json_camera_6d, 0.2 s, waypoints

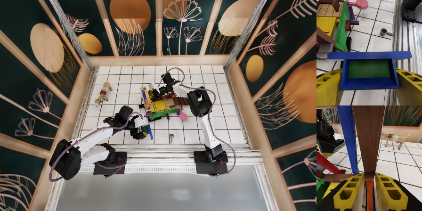R -70 -56 1018, -91 39 15, -27 -83 49, 20. L -88 142 917, 69 26 68, 24 80 -55, 80. Camera 951, -1 -51 -86
{"right": {"position": [-0.070, -0.056, 1.018], "rotation": [-0.315, -0.406, -0.858, -0.271, -0.828, 0.491], "gripper": 0.020}, "left": {"position": [-0.088, 0.142, 0.917], "rotation": [0.686, -0.539, -0.489, 0.240, 0.802, -0.547], "gripper": 0.080}}

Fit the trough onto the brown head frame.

{"right": {"position": [-0.070, -0.056, 1.018], "rotation": [-0.315, -0.405, -0.858, -0.273, -0.827, 0.491], "gripper": 0.000}, "left": {"position": [-0.086, 0.142, 0.912], "rotation": [0.683, -0.531, -0.501, 0.275, 0.823, -0.497], "gripper": 0.039}}
